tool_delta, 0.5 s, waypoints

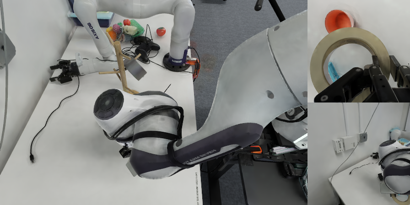R -37 642 274, 16 98 15, -79 21 -58, 21. Camera 752, 0 80 59, 100 0 0

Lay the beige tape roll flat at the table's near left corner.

R607536525474565511479
